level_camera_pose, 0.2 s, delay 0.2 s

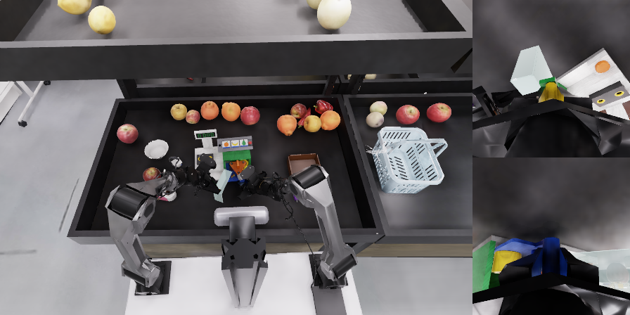R 5 1036 535, -56 66 50, -68 -1 -74, 21. L -120 962 502, 31 89 34, -77 2 64, 16. Camera 1084, -2 84 54, 100 2 0
R501759384444566550432499426021 L470740375531589534423502564016

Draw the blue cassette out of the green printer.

R503759371444565551432498427000 L470741375530589534423502564013
